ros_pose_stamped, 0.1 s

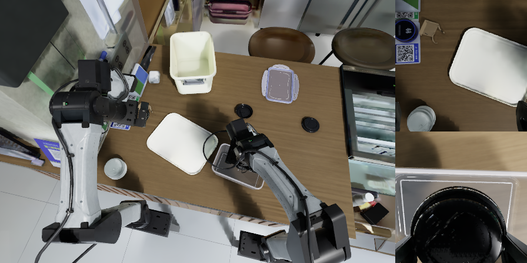R 265 -91 102, 20 -5 -98, -15 -99 2, 71. L 273 277 320, 49 1 -87, 1 -100 -1, 98. Camera -11 -10 873, 42 13 -90, 22 -98 -4
right_pose: {position: {x: 0.2652, y: -0.0911, z: 0.1024}, orientation: {x: 0.992, y: -0.073, z: 0.101, w: 0.016}}
right_gripper: {position: 0.0706}
left_pose: {position: {x: 0.2732, y: 0.2768, z: 0.3196}, orientation: {x: -0.968, y: -0.006, z: -0.252, w: 0.006}}
left_gripper: {position: 0.0975}

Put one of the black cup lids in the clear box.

right_pose: {position: {x: 0.2588, y: -0.0932, z: 0.1111}, orientation: {x: 0.988, y: -0.095, z: 0.123, w: 0.018}}
right_gripper: {position: 0.0643}
left_pose: {position: {x: 0.2733, y: 0.2767, z: 0.3195}, orientation: {x: -0.968, y: -0.006, z: -0.252, w: 0.006}}
